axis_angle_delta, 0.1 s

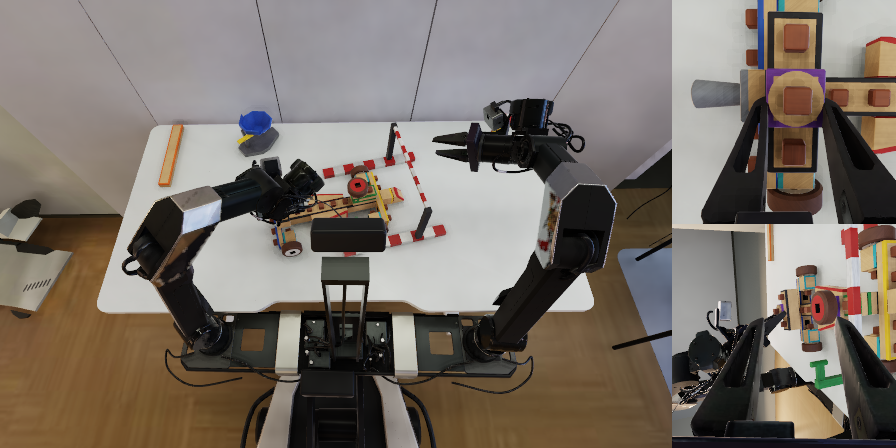R 366 -204 224, 35 87 -35, -1 -37 -93, 43. L 280 164 105, 51 16 -84, 25 -97 -3, 31. Camera -173 1 859, 47 3 -88, 3 -100 -2

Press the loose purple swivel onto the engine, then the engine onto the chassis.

right position: 0.0 0.0 0.0; gripper: 4.3
left position: 0.0 -0.2 0.2; rotation: -0.80 -0.20 -0.56 0.6; gripper: 0.0
